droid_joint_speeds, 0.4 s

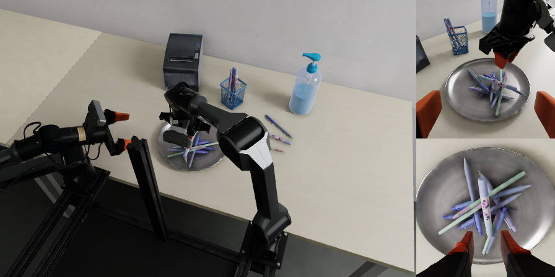R joints 51 111 -86 -8 66 -116, 219 31 127, 16 3 -99, -4 100 3, 30. L joints -45 6 -6 0 23 0, 127 177 193, 68 -66 -31, -70 -71 -3, 98. Camera -398 -278 1019, 56 21 -80, 36 -93 0

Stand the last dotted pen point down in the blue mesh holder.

[0.08, 0.05, 0.14, 0.00, -0.10, 0.10, 0.75, 0.00, 0.00, 0.00, 0.00, 0.00, 0.00, 0.00]
